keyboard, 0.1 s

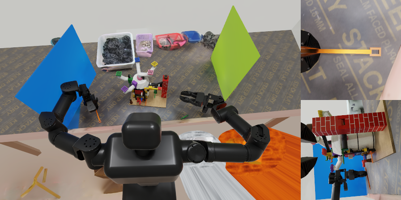R 202 973 583, -93 13 34, -35 -8 -93, 26. L -443 1164 587, 1 100 -2, -91 0 -42, 8. Camera 1178, -1 87 49, 100 1 0

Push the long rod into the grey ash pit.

L> x8
